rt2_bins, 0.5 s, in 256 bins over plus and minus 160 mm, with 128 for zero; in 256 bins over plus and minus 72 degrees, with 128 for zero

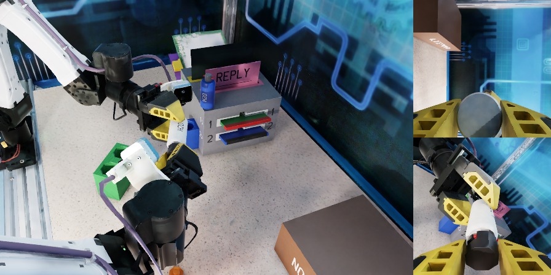R 296 -106 226, 42 91 1, 66 -31 68, 26. L 330 -35 225, 42 -91 0, 1 1 100, 33. Camera 160 -514 658, 32 67 -67, 91 -41 3

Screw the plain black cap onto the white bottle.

0 128 130 128 130 132 128 255 128 128 128 128 128 128 255
